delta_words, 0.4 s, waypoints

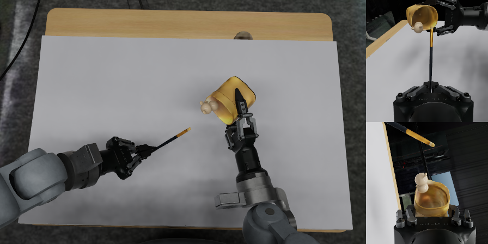R 110 963 354, -20 0 98, 22 -97 4, 66. L -67 1025 252, 68 65 35, 39 8 -92, 4. Camera 1115, 0 96 30, 100 0 0

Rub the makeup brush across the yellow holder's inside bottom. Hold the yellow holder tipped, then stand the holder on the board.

R left 1 up 15 away 11 tipaway 9 ccw 3 tipright 14 close 40 L right 27 up 6 near 23 tipnear 7 ccw 14 tipleft 4 close 4
